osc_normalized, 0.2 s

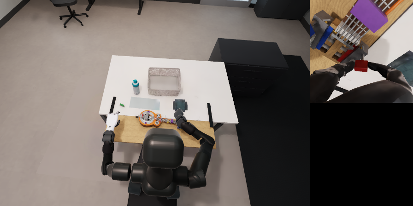R 503 -165 80, 8 -35 -93, 83 55 -13, 19, tips -16 96 167, -15 140 177, -33 104 137, -39 104 115, -53 104 115. L 417 342 176, 51 -42 -75, 82 -2 57, 55, tips 41 99 150, 42 175 146, 50 116 106, 63 116 91, 86 113 82. Camera -88 29 1286, 52 3 -86, 8 -100 2

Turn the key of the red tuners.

[0.001, 0.003, 0.001, 0.000, -0.002, 0.101, 1.00, 0.000, 0.000, 0.000, 0.000, 0.000, 0.000, 0.000, 0.000, 0.000, 0.000, 0.000, 0.000, 0.000, 0.000, 0.000, 0.000, 0.000, 0.000, 0.000, 0.000, 0.000, -0.93, 0.000, 0.000, 0.000, 0.000, 0.000, 0.000, 0.000, 0.000, 0.000, 0.000, 0.000, 0.000, 0.000, 0.000, 0.000]
